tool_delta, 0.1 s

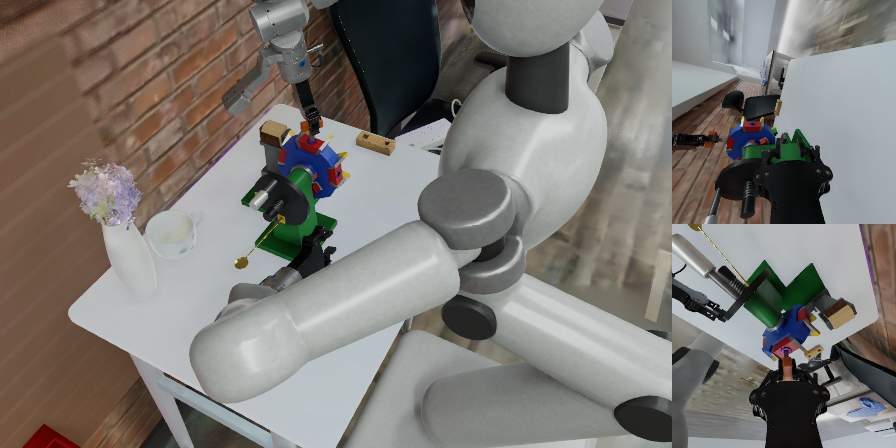R -51 725 934, 17 98 12, -39 -5 92, 14. L -21 887 767, 47 23 85, 17 92 -35, 31. Camera 983, 0 73 68, 100 0 0

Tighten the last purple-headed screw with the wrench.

R500500500500500500486 L500500500500500500501
